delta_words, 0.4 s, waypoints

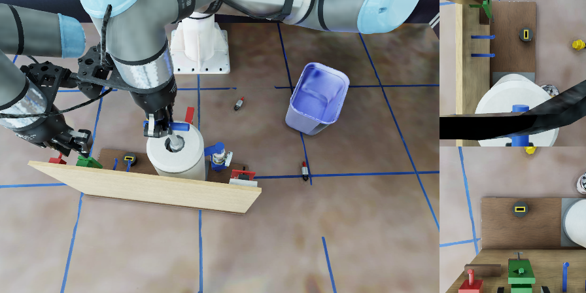R -307 508 218, 0 100 -2, 99 0 -11, 41. L -93 441 250, 2 100 1, 12 -1 99, 17. Camera 817, 3 91 42, 100 -4 0

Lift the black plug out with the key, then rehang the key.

R down 1 open 1 L right 3 down 12 away 1 tipaway 1 tipright 1 close 17
